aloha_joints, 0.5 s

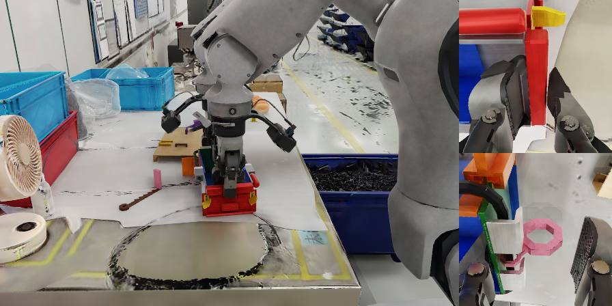R joints 41 -89 -60 -77 75 24 51, 464 -88 41, -1 1 -100, 15 -99 -1, 62. L joints -45 -76 55 -90 98 -36 39, 434 129 58, -1 -2 -100, -14 99 -2, 14. Camera 447 791 400, -2 -93 -38, -100 2 0
[-0.780, -1.333, 0.963, -1.573, 1.705, -0.634, 0.689, 0.12, 0.710, -1.545, -1.040, -1.342, 1.301, 0.426, 0.887, 0.52]

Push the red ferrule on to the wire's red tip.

[-0.779, -1.334, 0.963, -1.571, 1.703, -0.632, 0.688, 0.00, 0.708, -1.518, -1.033, -1.349, 1.270, 0.433, 0.889, 0.51]
